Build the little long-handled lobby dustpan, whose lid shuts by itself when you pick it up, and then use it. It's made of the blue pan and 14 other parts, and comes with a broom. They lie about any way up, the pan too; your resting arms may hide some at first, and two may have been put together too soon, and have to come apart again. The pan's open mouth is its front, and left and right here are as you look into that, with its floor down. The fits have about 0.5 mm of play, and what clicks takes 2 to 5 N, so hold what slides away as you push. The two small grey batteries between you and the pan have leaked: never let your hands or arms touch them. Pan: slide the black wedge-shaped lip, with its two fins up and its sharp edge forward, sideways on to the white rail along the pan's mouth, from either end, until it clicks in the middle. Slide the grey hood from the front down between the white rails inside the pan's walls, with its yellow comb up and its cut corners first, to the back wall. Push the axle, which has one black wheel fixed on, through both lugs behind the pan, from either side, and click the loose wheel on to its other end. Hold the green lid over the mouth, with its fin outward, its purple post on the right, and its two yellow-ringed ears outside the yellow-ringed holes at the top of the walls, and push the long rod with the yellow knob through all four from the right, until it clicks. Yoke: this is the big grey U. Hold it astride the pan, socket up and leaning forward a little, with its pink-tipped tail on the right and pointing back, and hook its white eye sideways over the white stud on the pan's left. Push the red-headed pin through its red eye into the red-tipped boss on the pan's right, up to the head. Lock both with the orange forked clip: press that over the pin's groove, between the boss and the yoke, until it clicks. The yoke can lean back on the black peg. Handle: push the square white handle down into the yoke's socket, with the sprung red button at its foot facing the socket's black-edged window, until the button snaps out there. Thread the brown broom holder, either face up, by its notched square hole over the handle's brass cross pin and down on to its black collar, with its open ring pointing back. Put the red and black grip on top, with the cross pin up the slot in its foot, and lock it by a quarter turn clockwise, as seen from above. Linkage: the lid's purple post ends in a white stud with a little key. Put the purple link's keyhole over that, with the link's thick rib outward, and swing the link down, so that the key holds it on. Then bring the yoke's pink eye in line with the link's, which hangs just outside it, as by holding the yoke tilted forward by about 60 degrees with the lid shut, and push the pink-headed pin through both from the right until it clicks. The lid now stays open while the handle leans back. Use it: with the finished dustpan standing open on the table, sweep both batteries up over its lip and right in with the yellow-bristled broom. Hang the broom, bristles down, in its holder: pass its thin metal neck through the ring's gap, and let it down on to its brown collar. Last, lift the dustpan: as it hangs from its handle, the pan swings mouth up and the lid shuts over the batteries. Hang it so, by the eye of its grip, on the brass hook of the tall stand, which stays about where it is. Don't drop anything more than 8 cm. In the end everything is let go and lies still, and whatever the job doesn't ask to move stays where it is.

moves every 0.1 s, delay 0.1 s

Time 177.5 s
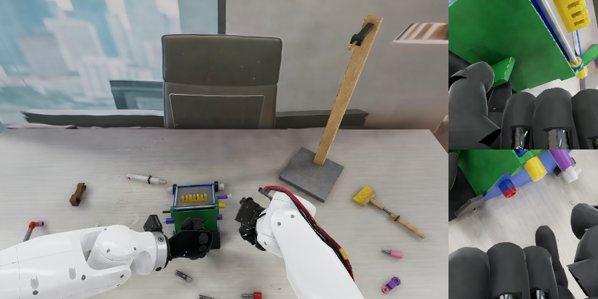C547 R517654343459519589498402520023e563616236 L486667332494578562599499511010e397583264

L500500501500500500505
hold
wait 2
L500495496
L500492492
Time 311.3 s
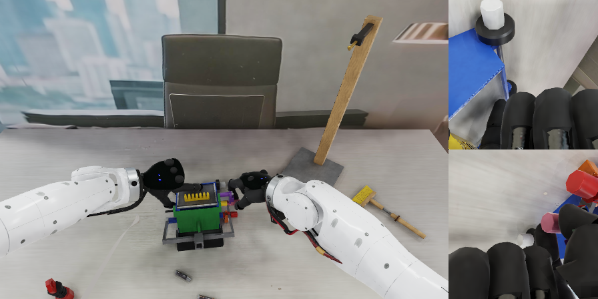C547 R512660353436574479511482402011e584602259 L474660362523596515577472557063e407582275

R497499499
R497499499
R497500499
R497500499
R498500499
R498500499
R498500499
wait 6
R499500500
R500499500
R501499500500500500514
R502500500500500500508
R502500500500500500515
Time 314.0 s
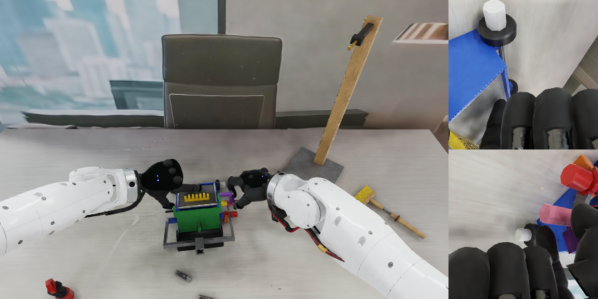C547 R512657352435573478512481402023e586601259 L473660361524596514577472557063e406581275

R511476505 L490491500
R506490503 L496479499504500502493
L500468495505500503493
L501463495506501502500
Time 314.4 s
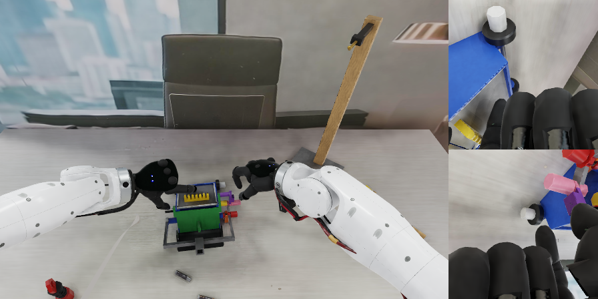C547 R515650354435573479511482402023e589599259 L471656358520597516579474556060e400578272

L502462494507502502494
L502462492508502504494
L502469495507501503500
L504475491509502503500e487494486
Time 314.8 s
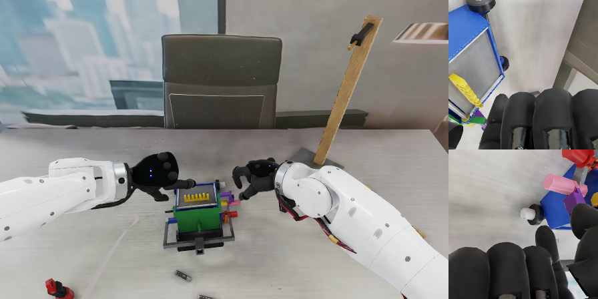C547 R515649354435573479511482402023e589599259 L472643354516596524582473551052e392572268

L505478485512502506500e485495484
L508484477514503507495
L509491474515504508495
L509497472514505509500
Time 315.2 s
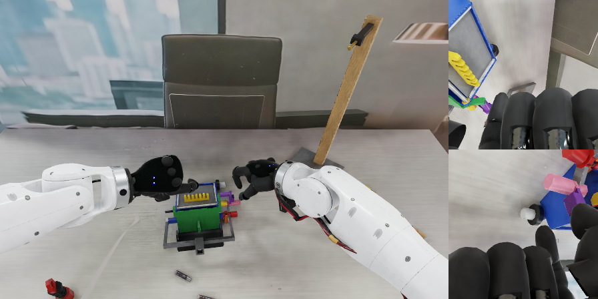C547 R515649354435573479511482402023e589599259 L475636348508591541586473543048e388570262

L510499472515505509500
L510498472515504508500
L510500471514504508500
L510500471515504509494
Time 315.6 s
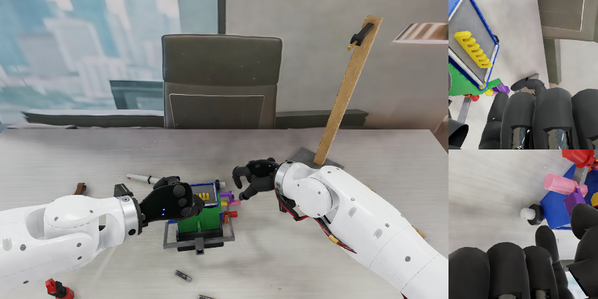C547 R515649354435573479511482402023e589599259 L479635337499580560592478531047e385570258

L510500471515504509494
L510500471514505508500
L509500472514505508500e499510490
L509503473514504508500e501513491
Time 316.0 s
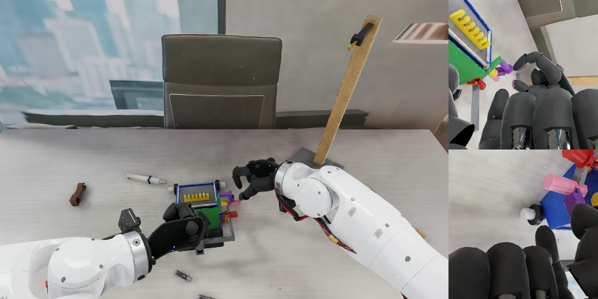C547 R515649354435573479511482402023e589599259 L484635326494563577597485520041e385572256

L509506473513503508500
L509517475511503508495
L507524479509503506495
L504522486506502504500
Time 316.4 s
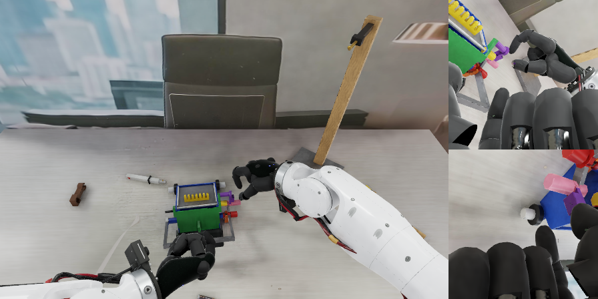C547 R515649354435573479511482402023e589599259 L488639316492546588599494512036e386577254

L502519492504501503500
L501516496503500502500
L500515496502500502500
L500512497502500501500
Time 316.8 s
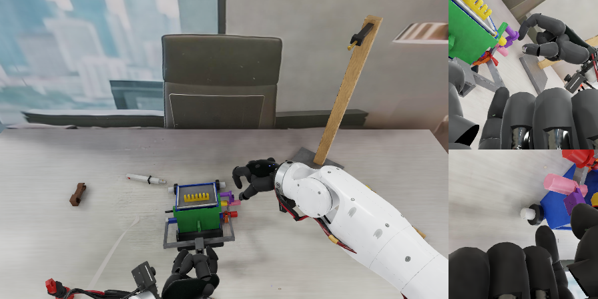C547 R515649354435573479511482402023e589599259 L489647312492541591599498510035e389582254

L500510499502500501500
L500508499502500501500
L500506500502500501500
L500506500
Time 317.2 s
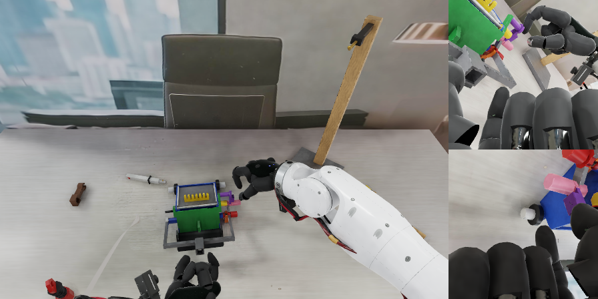C547 R515649354435573479511482402023e589599259 L490651310492538592600499510035e391584254

L499506500502500501500
L499505500
L499503501e503499506
L499500502e502498507
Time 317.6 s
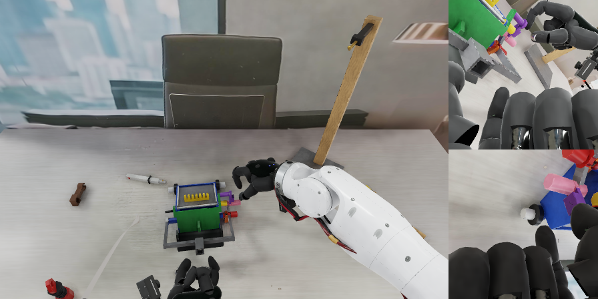C547 R515649354435573479511482402023e589599259 L490653309491537593600500509035e392586254

L499498503
L499498504
L499498504
L499498504
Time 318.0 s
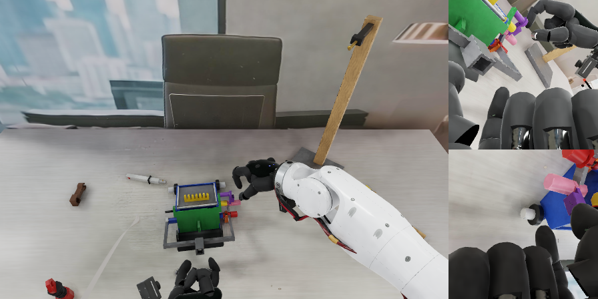C547 R515649354435573479511482402023e589599259 L490653309492537593600500509035e393585256

L499499503
L499499502
hold
hold
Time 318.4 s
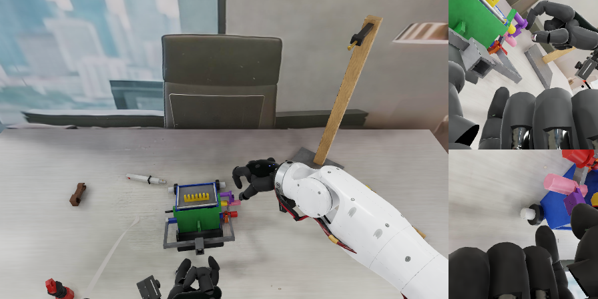C547 R515649354435573479511482402023e589599259 L490653309491537593600500509035e393585256

hold
L500502508
L500503514501499501500
L500503515
L501502509
L500504506
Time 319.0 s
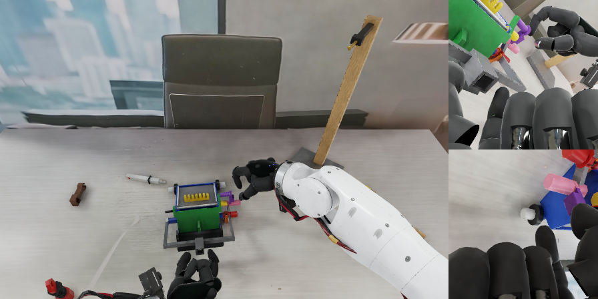C547 R515649354435573479511482402023e589599259 L489654314490536593599501511035e394586257

L501505505
L500505505e505500508
L500505505e505499508
L500506505
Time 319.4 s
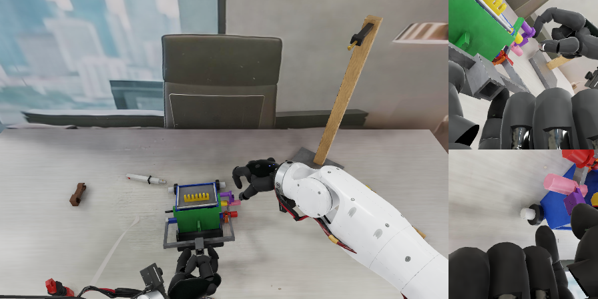C547 R515649354435573479511482402023e589599259 L489656317490536593599500511035e395586259

L500506503
L501504501500499500466
L501502499500500500466
L501502498499500500488
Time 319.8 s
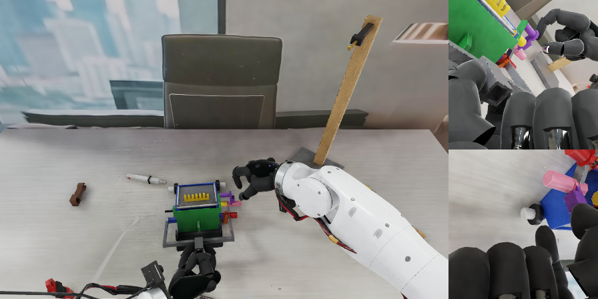C547 R515649354435573479511482402023e589599259 L489657318489535593599500511016e396586260

L501502498499500501488
L501501498500501501488
hold
hold
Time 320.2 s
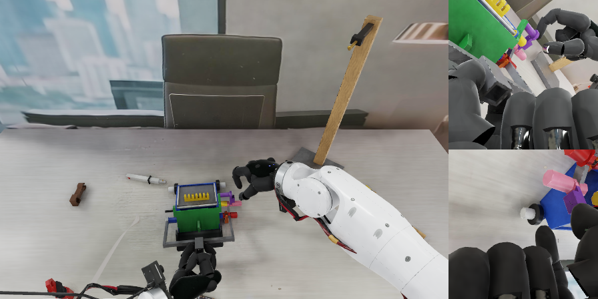C547 R515649354435573479511482402023e589599259 L489657318489535593599501511016e396586260

hold
hold
L500495502493500499490
L499489505486500498490
L499481510486500498490
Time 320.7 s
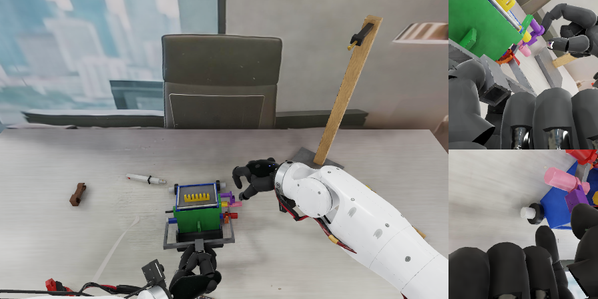C547 R515649354435573479511482402023e589599259 L489657318490543590599501511016e395584260

L499479512487500499490
L499480513486499498490
L499481514486499498490
L498482515487500498490
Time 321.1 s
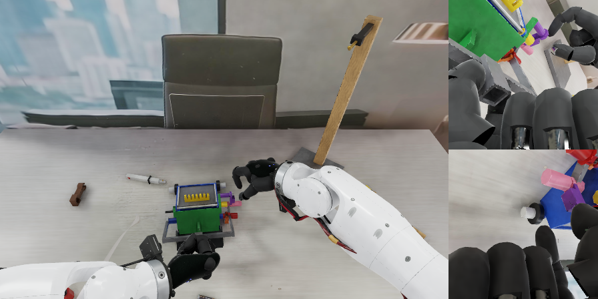C547 R515649354435573479511482402023e589599259 L489652320491564577599501510016e391577262

L498482516487500498490
L498483517487499499490
L498484519487499499490
L498485519487499499490e502496506
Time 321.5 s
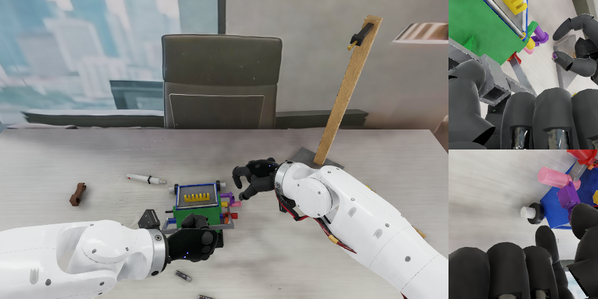C547 R515649354435573479511482402023e589599259 L489647323493580560600501510016e390572264

L498486520487499499490e504497508
L499487520487499498490
L498488521487499498490
L498489521486499499490
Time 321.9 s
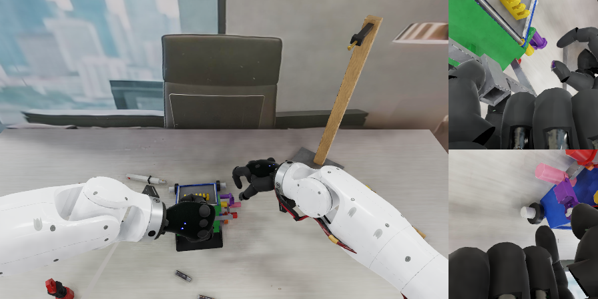C547 R515649354435573479511482402023e589599259 L488643328495591540600501509016e392570268

L498490522486499499490
L498492522487499499490
L498493522487499499490
L497495522486499499490
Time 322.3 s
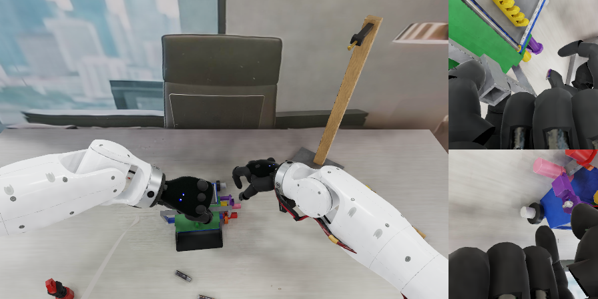C547 R515649354435573479511482402023e589599259 L488641334498598518600500509016e397569275

L497496522486499499490
L497497522486499499490
L498498521486499500490
L498500521486499500490
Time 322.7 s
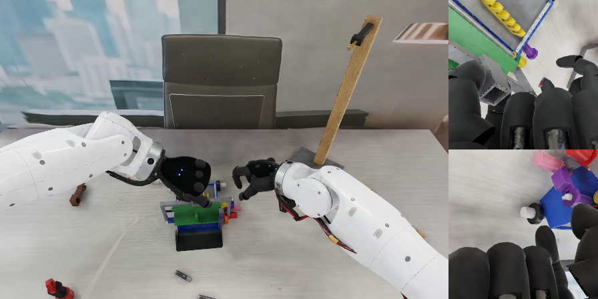C547 R515649354435573479511482402023e589599259 L487639340501600496600500509016e406568282

L498501521486499500490
L498500516492498500514
L499500511499498501509
L499500505500500501516e505493504
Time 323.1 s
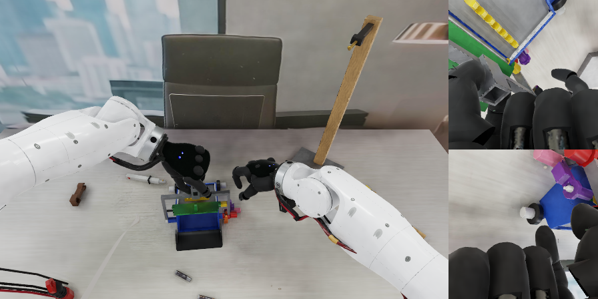C547 R515649354435573479511482402023e589599259 L486640346502598480600500510018e418567289

L500499503500500501510e503493504
L498500503501500501505
L499499502
hold
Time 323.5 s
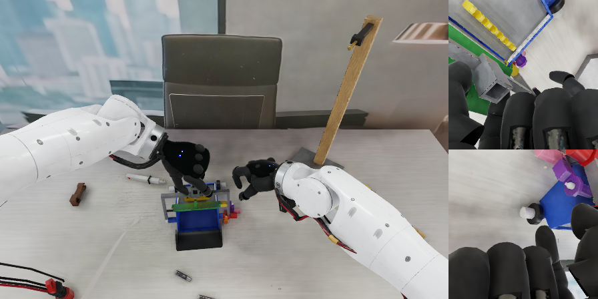C547 R515649354435573479511482402023e589599259 L486640347502598480600500509029e419565290

L499500502
L499494501
L500487500
L500473502
L500464504
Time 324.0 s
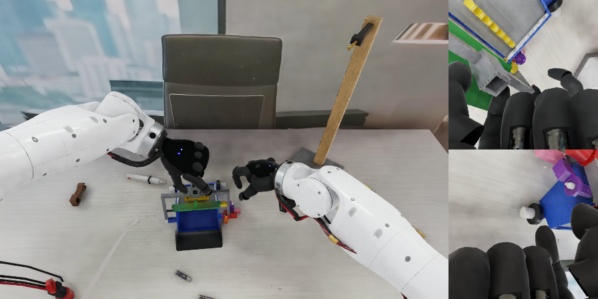C547 R515649354435573479511482402023e589599259 L486636347501598480600501510029e417563290

L500474504e495482502
L501490502e499489502
L497502500
L499501500
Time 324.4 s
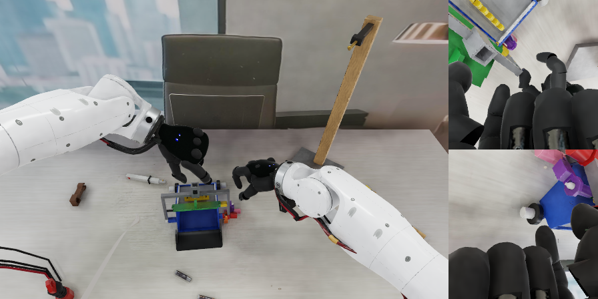C547 R515649354435573479511482402023e589599259 L486628347502598480600500510029e415559290

hold
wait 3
L492504506501492501500
L484508512502485501500
L479510513501482501500
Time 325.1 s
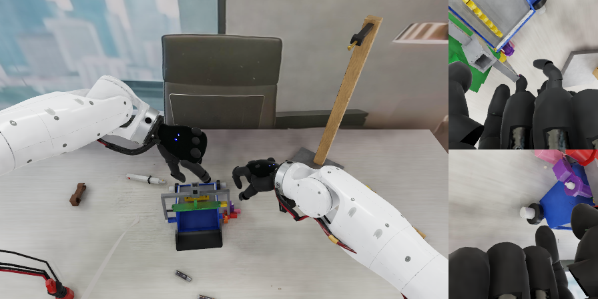C547 R515649354435573479511482402023e589599259 L484629350502598482598501517029e413559289

L481510512501482501500
L481510511502482501500e481500489
L481511511502482501500e483498489
L478514511501483502500
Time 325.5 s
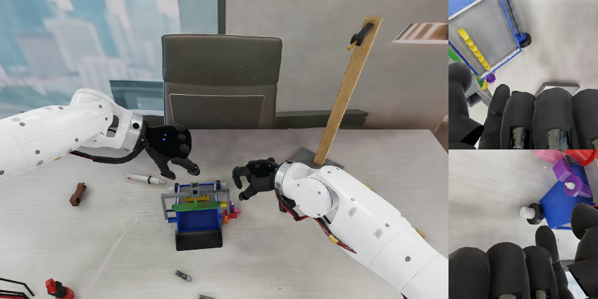C547 R515649354435573479511482402023e589599259 L476633356506599485590501543029e405562284

L480514511501483501500
L481517511501483501500
L481518511501482501500
L481521511501482501500
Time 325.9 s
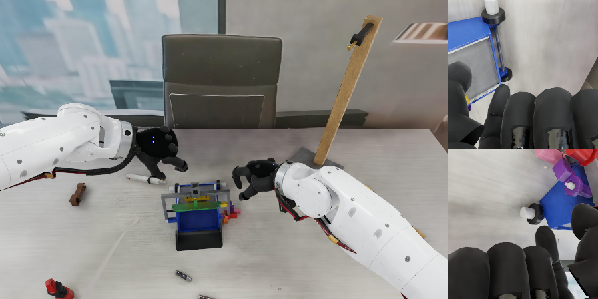C547 R515649354435573479511482402023e589599259 L468639361507599489576502565029e400563280

L481522511501483502500
L482524511501483502500
L483525511501482501500
L484525510501483501500
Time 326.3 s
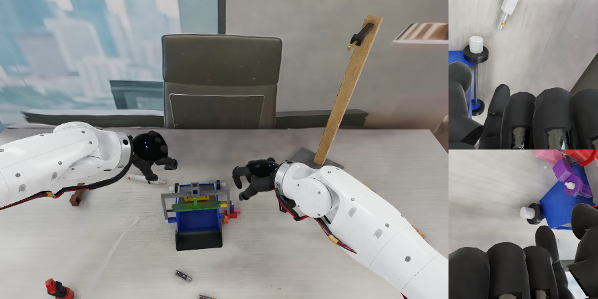C547 R515649354435573479511482402023e589599259 L460647367507600494556501583029e399567277

L487522508501487501500e504517495
L490518506500490500500e505515496
L495511503500493499500
L496509502500495500500
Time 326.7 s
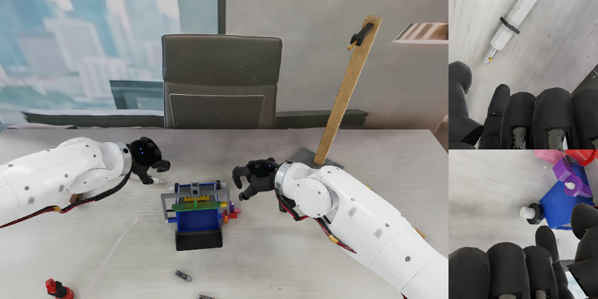C547 R515649354435573479511482402023e589599259 L454654371507600497540500591029e400573276

L496509503500494500500
L496509503500494500500
L496508502500496500500
L497507502500496500500
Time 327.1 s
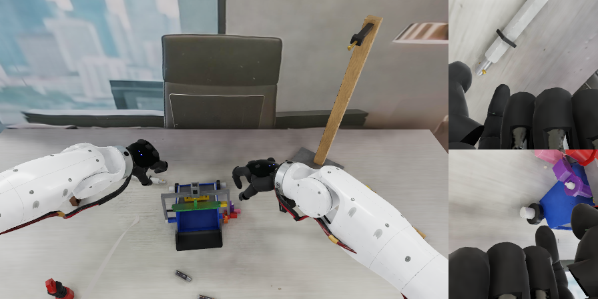C547 R515649354435573479511482402023e589599259 L452657372506600498533500594029e401574276

L497507503500496500500
L498506502500496500500
L497506502500496500500
L499504501
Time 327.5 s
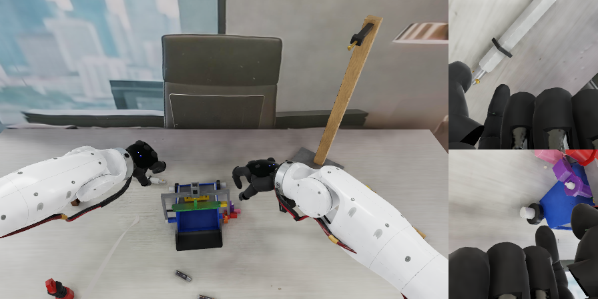C547 R515649354435573479511482402023e589599259 L451660373506600499528499596029e402576276

L500502500
hold
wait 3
L504511506
L506521512
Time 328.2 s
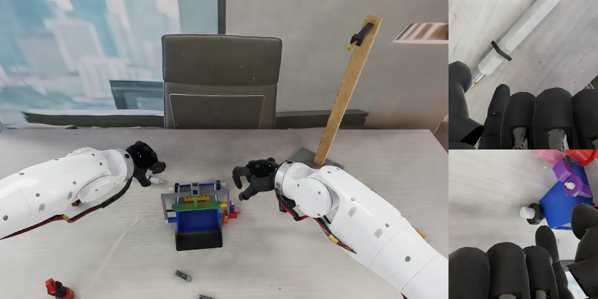C547 R515649354435573479511482402023e589599259 L450661374506600499526499596029e404577276

L506521509500499500500
L503517504
L501514501
L501513500
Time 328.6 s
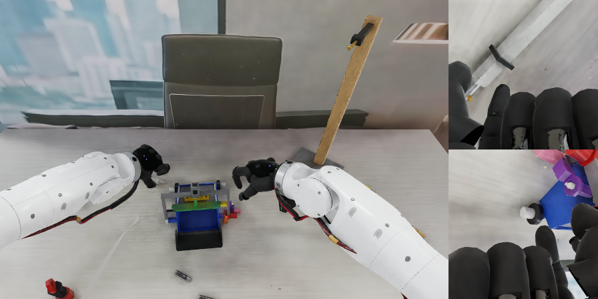C547 R515649354435573479511482402023e589599259 L452668377507600499525499597029e411580279

L500509499500500500482
L500505499500501500482
L500502500500501500482
L501501500500500500489
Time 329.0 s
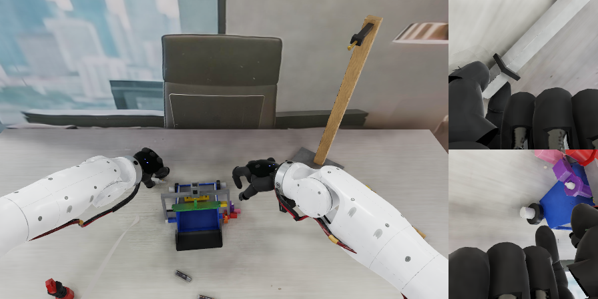C547 R515649354435573479511482402023e589599259 L452671378507600499525499597011e413582279

L501500499500500500494
L501500499500500501494
L500500499500500500494
L499489500
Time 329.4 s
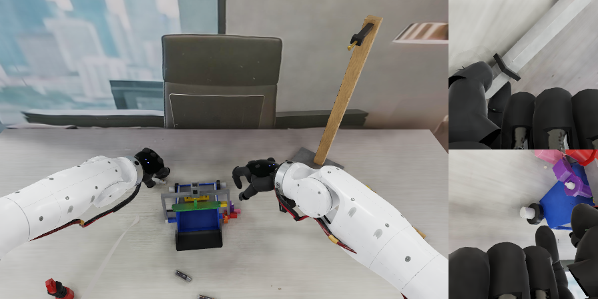C547 R515649354435573479511482402023e589599259 L452671377507600499525499597010e413581279

L499478500
L500470502
L501468503
L500480502
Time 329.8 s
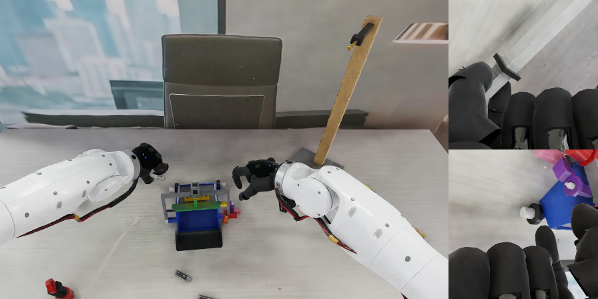C547 R515649354435573479511482402023e589599259 L452664377507600498525500597009e408579279

L500491502
L500498501
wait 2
R500495498500506505500 L506488496498498493494
R501490496500511511500 L513478492496496485494
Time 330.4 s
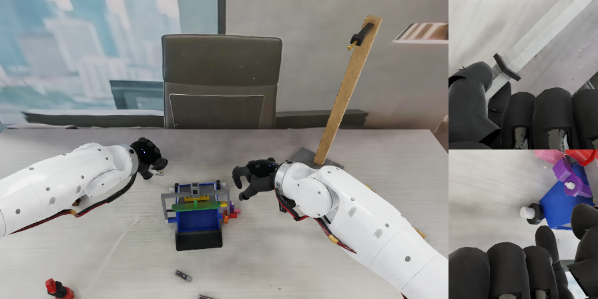C547 R515649354434573480510482402023e589599258 L453659377509600498525499597009e406577278

R501490492500513514500 L513473491496495482494
R502492491499514514500 L513475490496495482494
R502492490499513514500 L513475490496495482494
R502491491499513514500 L514475489496495481494
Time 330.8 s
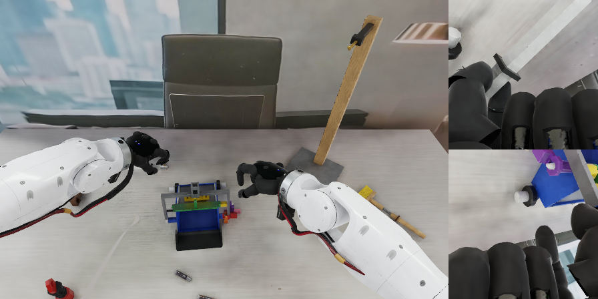C547 R515644352419558494495483402023e591603249 L459649373534594494517500599009e400576274

R501491491499513514500 L514475489496496481494
R500491491499513514500 L514476489496496482494
R497491491499513514500 L514475490497495482494
R496492491499513514500 L514475490496495482494e493509485
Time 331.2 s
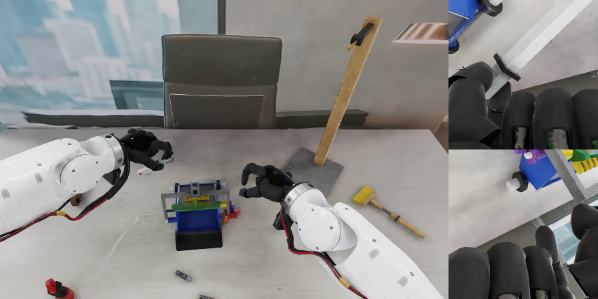C547 R517639350409541511479479404023e589606239 L465638369559580492510502599009e396576269

R494492491499513514500 L513476489496495482494e494510485
R493492492499513515500 L514476489496495481494
R491491492500513515500 L514477489496495482494
R490492492499514515500 L514476489496495482494
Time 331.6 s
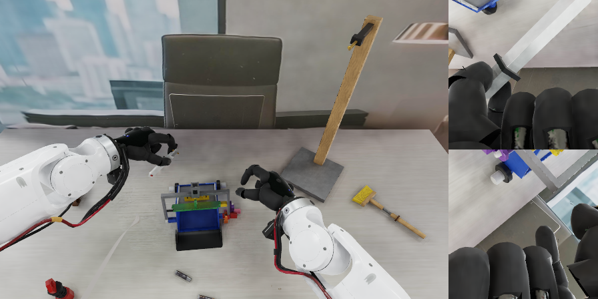C547 R515635347407522528466473410023e583611230 L471628365579561494504506600009e393579263

R488493492499514515500 L514476489496495482494
R487493492499513515500 L514476489496495482494
R485493492499513515500 L515476489496495482494
R484493493499514515500 L515476489496495482494
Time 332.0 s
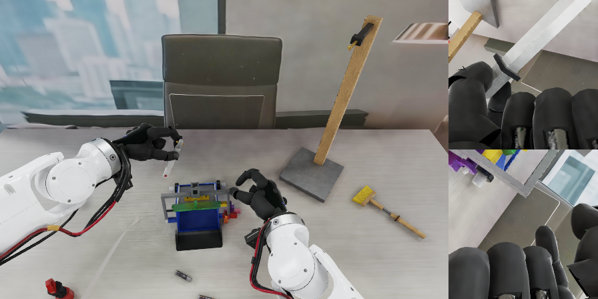C547 R511632344412504546455465418023e572615223 L477617361593537497498511599009e392581259

R481493493499513515500 L515476488496495481494
R479494493499513515500 L515476488496495481494
R479495493499513516500 L514480489496496483494
R479495493499513515500 L514483490496496484494e507516489
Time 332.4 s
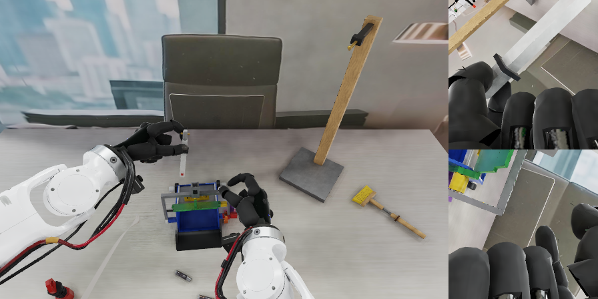C547 R505629342423487563448455428023e558616217 L483607357599511503495518598009e392585255

R486498495499508509500 L509491494498498491494e506513492
R487498496499506508500 L504504496499499496494
R489497497500508509500 L501512499
R487497496500507509500 L501515499499500498494
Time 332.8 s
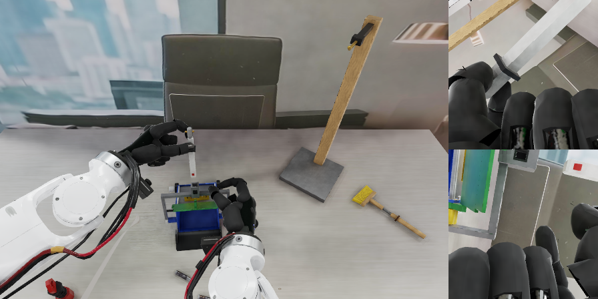C547 R500627341435478573446447435023e547616214 L486605355600499506494521598009e394589252

R490498497499505506500 L501511499
R492499497499504505500 L501506500
R492498497500505506500
R491498497500505506500
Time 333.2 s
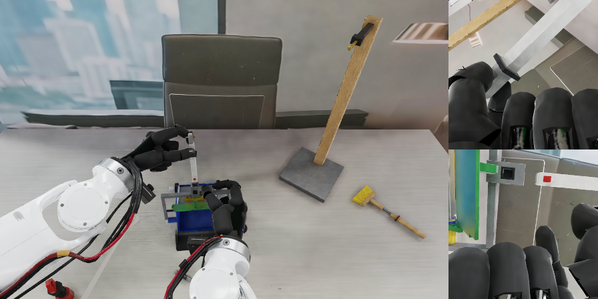C547 R497626339443473577445442439023e540615213 L487608355600498506495522597009e395590252

R490498498499505506500
R500500500500500500500
R500500500
hold
